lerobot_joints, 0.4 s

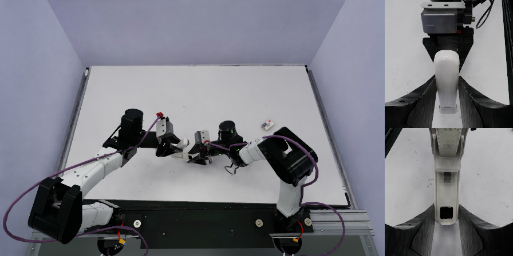R joints 34 108 39 45 -59 -21, 241 30 51, -10 97 -22, 99 11 1, 32. L joints -21 73 39 3 59 26, 239 62 160, 9 -96 -27, -100 -9 0, 28. Camera -157 10 951, 51 1 -86, -1 -100 -1
{"right_j1.pos": 34.2, "right_j2.pos": 108.3, "right_j3.pos": 39.3, "right_j4.pos": 45.2, "right_j5.pos": -58.8, "right_j6.pos": -21.1, "right_grip.pos": 35, "left_j1.pos": -21.5, "left_j2.pos": 73.1, "left_j3.pos": 39.3, "left_j4.pos": 3.0, "left_j5.pos": 58.8, "left_j6.pos": 26.4, "left_grip.pos": 31}

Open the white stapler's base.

{"right_j1.pos": 35.1, "right_j2.pos": 110.7, "right_j3.pos": 39.1, "right_j4.pos": 48.3, "right_j5.pos": -57.9, "right_j6.pos": -19.4, "right_grip.pos": 55, "left_j1.pos": -20.9, "left_j2.pos": 73.3, "left_j3.pos": 39.7, "left_j4.pos": 0.0, "left_j5.pos": 59.1, "left_j6.pos": 27.6, "left_grip.pos": 0}
